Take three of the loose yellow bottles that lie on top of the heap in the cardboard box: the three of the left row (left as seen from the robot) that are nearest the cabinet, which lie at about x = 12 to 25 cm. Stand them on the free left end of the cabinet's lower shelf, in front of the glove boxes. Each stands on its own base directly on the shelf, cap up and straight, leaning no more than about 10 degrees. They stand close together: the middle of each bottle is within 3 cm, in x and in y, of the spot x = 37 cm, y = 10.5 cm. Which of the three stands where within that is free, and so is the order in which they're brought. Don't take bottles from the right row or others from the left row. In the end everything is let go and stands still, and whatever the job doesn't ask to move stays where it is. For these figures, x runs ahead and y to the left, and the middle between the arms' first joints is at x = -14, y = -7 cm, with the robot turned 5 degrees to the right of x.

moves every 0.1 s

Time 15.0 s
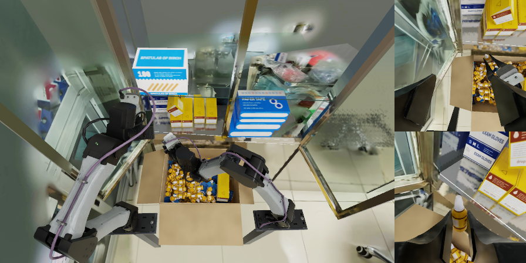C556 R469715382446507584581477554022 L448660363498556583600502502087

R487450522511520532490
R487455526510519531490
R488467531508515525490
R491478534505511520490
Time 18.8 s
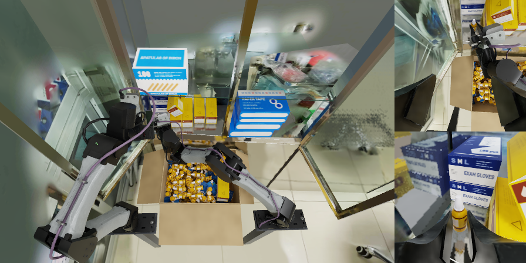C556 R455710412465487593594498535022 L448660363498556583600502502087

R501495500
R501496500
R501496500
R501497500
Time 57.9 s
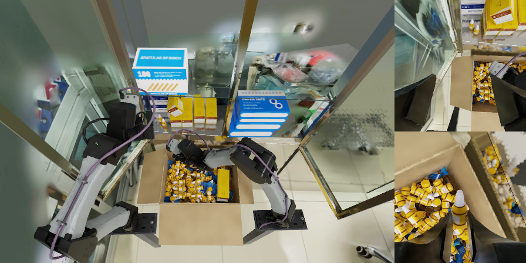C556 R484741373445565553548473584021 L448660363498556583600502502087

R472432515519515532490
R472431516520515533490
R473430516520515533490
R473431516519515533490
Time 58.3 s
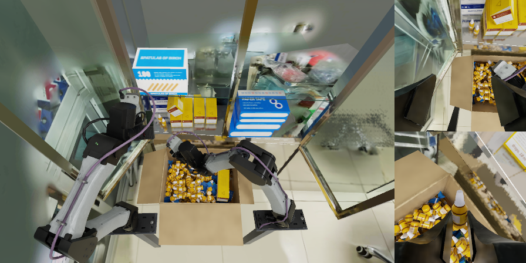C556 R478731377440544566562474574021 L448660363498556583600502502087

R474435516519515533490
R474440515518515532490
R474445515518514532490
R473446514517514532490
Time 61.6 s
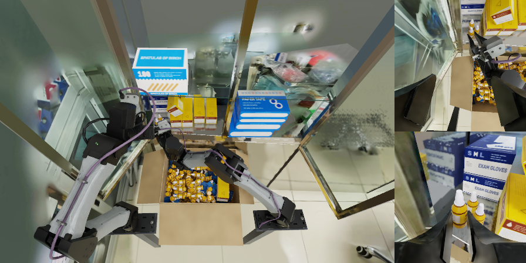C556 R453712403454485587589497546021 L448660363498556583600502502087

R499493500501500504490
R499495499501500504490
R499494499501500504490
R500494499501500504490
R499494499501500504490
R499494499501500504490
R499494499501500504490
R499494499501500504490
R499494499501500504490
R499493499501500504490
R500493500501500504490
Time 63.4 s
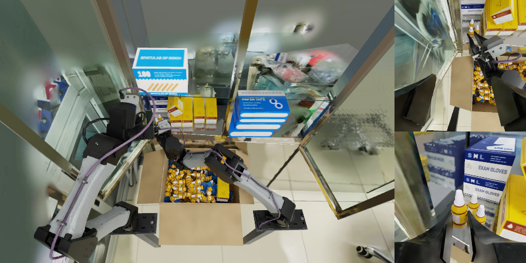C556 R453711404454484587589498546021 L448660363498556583600502502087

R497502504
R498504505
R498505506
R499504507499500501490
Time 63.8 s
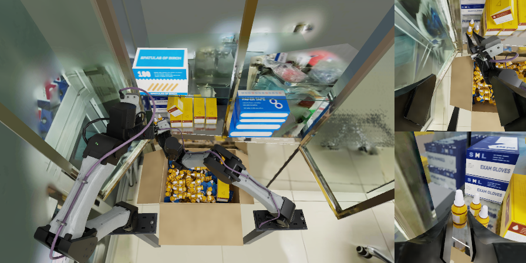C556 R452713405454482587589499546021 L448660363498556583600502502087

R499505508
R499506508
R498508507
R497511506498499498490
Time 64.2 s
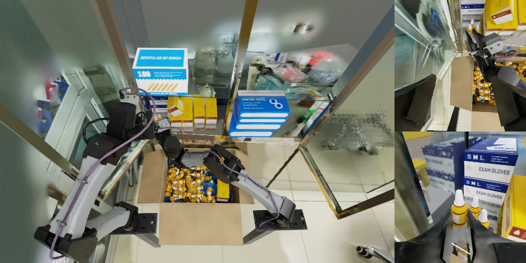C556 R451713407456481587589501546021 L448660363498556583600502502087

R496513506497499497490
R496512505497499497490
R497513506497499497490
R497514506498499497490
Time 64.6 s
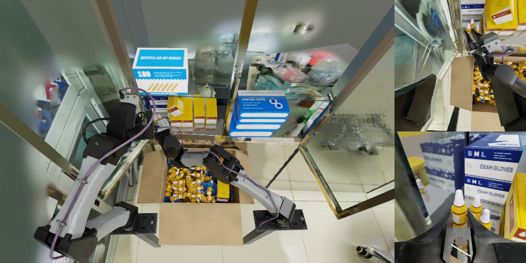C556 R450714408456482588589502546021 L448660363498556583600502502087

R497513506498499497490
R498515504497499496490
R499515503497499496490
R499512502498499497490
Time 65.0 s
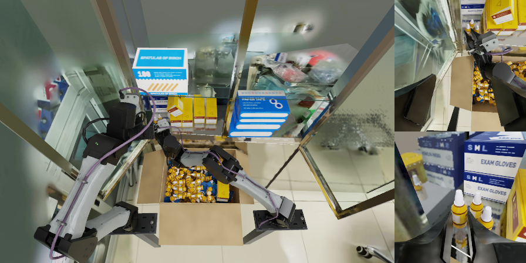C556 R450717409455483588589501545021 L448660363498556583600502502087

R499513502498499497490
R500515502498499496490
R500513502498499497490
R500513501498499497490
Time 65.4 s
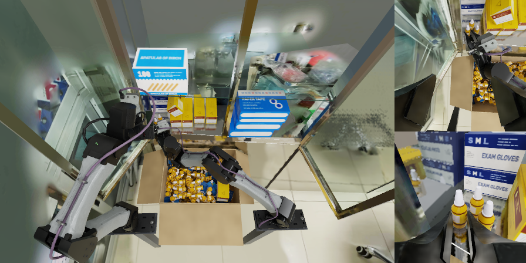C556 R450720409455484588589501545021 L448660363498556583600502502087

R500513501498499497490
R500511501498499497490
R500512501498499497490
R500513501498499497490
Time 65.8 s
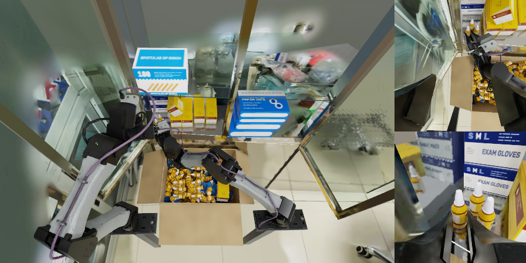C556 R450721409455484588589500545021 L448660363498556583600502502087

R500514501497499496490
R500517500497499496490
R501520500497499495490
R500500500500500500490
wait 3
R500501500500500500514
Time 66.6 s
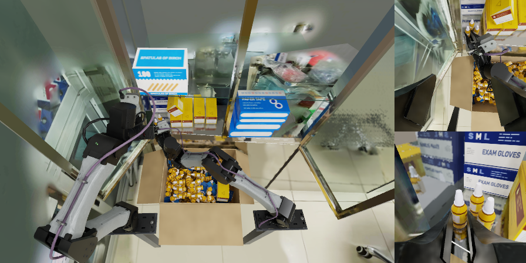C556 R450721409455484588589500545022 L448660363498556583600502502087

R500501500500500500508
R500501500500500500505
hold
hold
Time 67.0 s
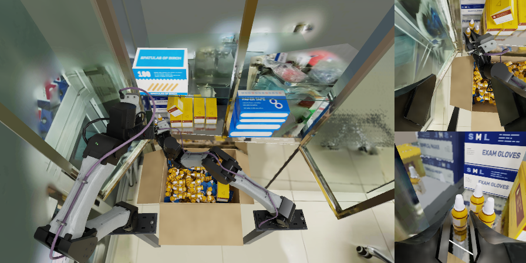C556 R450721409455484588589500546028 L448660363498556583600502502087

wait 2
R500483491501499503500
R499464483503499506500
R501463479503499505500
R503462479502500504500
R503457476502500504500
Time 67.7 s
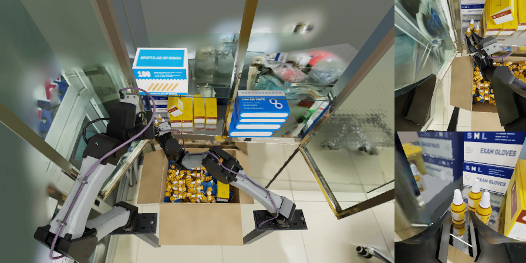C556 R452721406454484588589500546028 L448660363498556583600502502087

R504453473503500505500
R509455470503500505500
R513458470503501504500
R512463475502501504500
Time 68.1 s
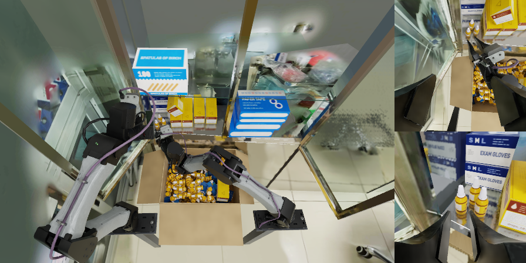C556 R455717399453485587588500547028 L448660363498556583600502502087

R511465478502501504500
R510467480502501503500
R510469481502502503500
R508468482502501503500
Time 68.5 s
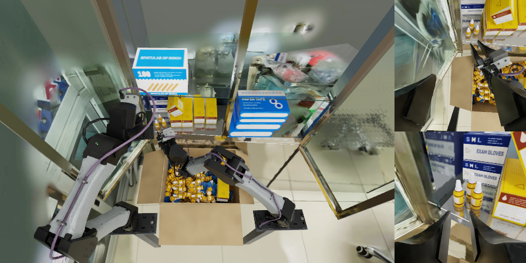C556 R458717395454486588588500547028 L448660363498556583600502502087

R506468483503501503500
R506470484502501502520
R506471485502501502520
R507473485502501501513
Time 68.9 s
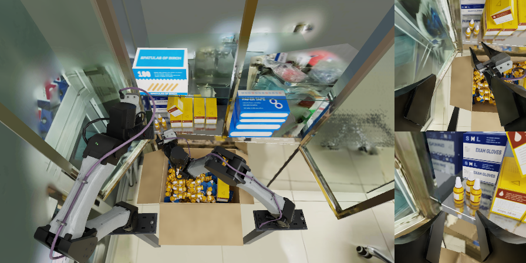C556 R459716393454487588588500547048 L448660363498556583600502502087

R506473486
R505473488502501502500
R503472490503501502500
R502471491503501502500
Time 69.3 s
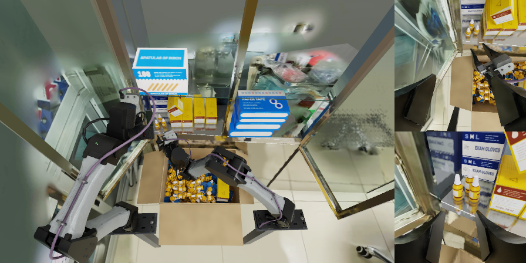C556 R460717392454487588588500547048 L448660363498556583600502502087

R502471491503501502500
R502472491503501502500
R502472491503501502500
R502472491502501502500
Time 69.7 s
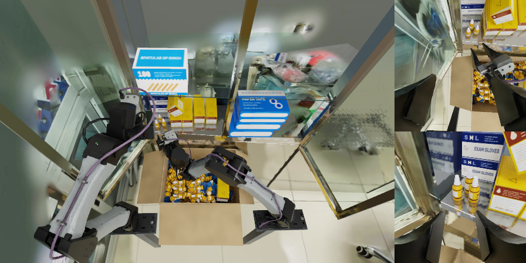C556 R460717392454487588589500546048 L448660363498556583600502502087

R501472491502501502500
R501472491502501502500
R501473491
R501472491
R501473491
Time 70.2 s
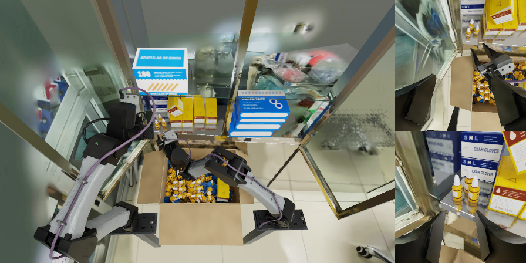C556 R460717392454487588589500546048 L448660363498556583600502502087

R501473492
R501472492
R501473491
R501473491
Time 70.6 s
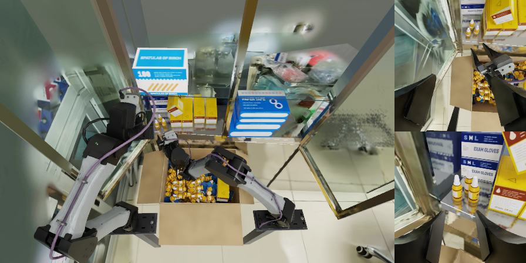C556 R460717392454487588589500546048 L448660363498556583600502502087

R501473492
R501473492
R501473491
R501472491
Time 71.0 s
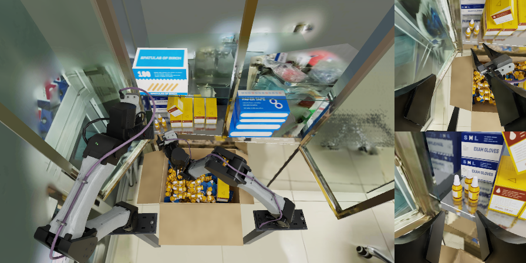C556 R460716392454487588589500546048 L448660363498556583600502502087

R501472491
R501473491
R501473491
R501473492
R501473491
R501472491
R501472491
R501473491
R501473492
R501473491
R501473491
R501472492
R501472492
R501473491
R501473492
done
